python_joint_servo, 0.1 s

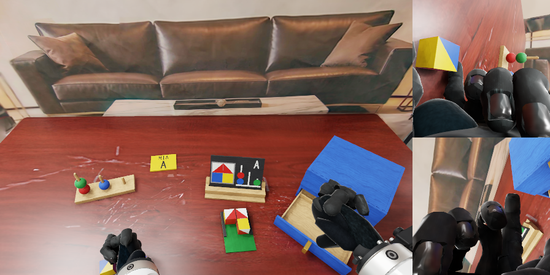R joints -70 -8 25 -131 -128 8 33, 409 -297 212, 54 -73 -43, -83 -54 -14, 45, tips -61 -128 167, -33 -177 166, -30 -151 102, -14 -149 95, -3 -130 70. L joints 94 -70 -47 -100 141 -1 -69, 350 235 19, -12 70 -71, 99 17 0, 48, tips -37 128 203, -18 176 195, -1 133 118, 2 131 100, 14 126 83. Camera 165 -9 616, 73 1 -68, 1 -100 0
right.servo_j([-1.225, -0.144, 0.429, -2.284, -2.238, 0.136, 0.576])
right.gripper.move(0.045)
right.move_thumb(-0.061, -0.128, 0.167)
right.move_index(-0.033, -0.177, 0.166)
right.move_middle(-0.030, -0.151, 0.102)
right.move_ring(-0.014, -0.149, 0.095)
right.move_little(-0.003, -0.130, 0.070)
left.servo_j([1.641, -1.228, -0.816, -1.741, 2.466, -0.015, -1.207])
left.gripper.move(0.048)
left.move_thumb(-0.037, 0.128, 0.203)
left.move_index(-0.018, 0.176, 0.195)
left.move_middle(-0.001, 0.133, 0.118)
left.move_ring(0.002, 0.131, 0.100)
left.move_little(0.014, 0.126, 0.083)

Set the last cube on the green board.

right.gripper.move(0.048)
right.move_thumb(-0.060, -0.128, 0.167)
right.move_index(-0.032, -0.177, 0.166)
left.servo_j([1.640, -1.232, -0.814, -1.732, 2.469, -0.021, -1.210])
left.gripper.move(0.008)
left.move_thumb(-0.024, 0.136, 0.201)
left.move_index(-0.010, 0.163, 0.189)
left.move_little(0.014, 0.126, 0.084)
